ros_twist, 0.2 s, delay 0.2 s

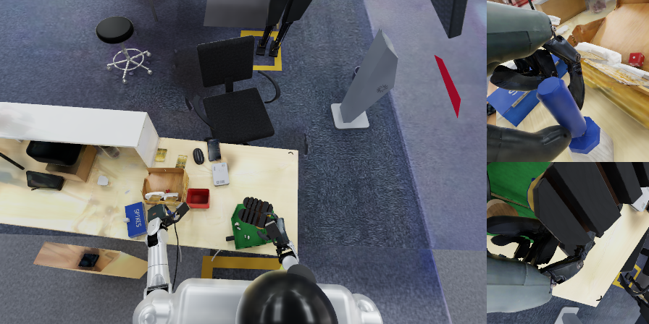R 335 -57 188, 35 87 -35, 93 -33 12, 55, tips 23 88 132, 2 164 142, -23 94 76, -48 99 82, -69 120 74. L 410 383 73, 15 -21 -97, -89 -46 -3, 19, tips 20 -66 81, 9 -132 136, -18 -101 65, -33 -120 76, -54 -128 64. Camera 46 55 1357, 45 -2 -89, -1 -100 2

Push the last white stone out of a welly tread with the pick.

right_twist: {linear: {x: 0.000, y: 0.000, z: 0.000}, angular: {x: 0.00, y: 0.00, z: 0.00}}
right_gripper: {position: 0.005}
right_thumb: {thumb_x: 0.000, thumb_y: 0.000, thumb_z: 0.000}
right_index: {index_x: 0.000, index_y: 0.000, index_z: 0.000}
right_middle: {middle_x: 0.000, middle_y: 0.000, middle_z: 0.000}
right_ring: {ring_x: 0.000, ring_y: 0.000, ring_z: 0.000}
right_little: {little_x: 0.000, little_y: 0.000, little_z: 0.000}
left_twist: {linear: {x: -0.001, y: 0.002, z: -0.009}, angular: {x: 0.00, y: 0.00, z: 0.00}}
left_gripper: {position: 0.000}
left_thumb: {thumb_x: 0.000, thumb_y: 0.000, thumb_z: 0.000}
left_index: {index_x: 0.000, index_y: 0.000, index_z: 0.000}
left_middle: {middle_x: 0.000, middle_y: 0.000, middle_z: 0.000}
left_ring: {ring_x: 0.000, ring_y: 0.000, ring_z: 0.000}
left_little: {little_x: 0.000, little_y: 0.000, little_z: 0.000}
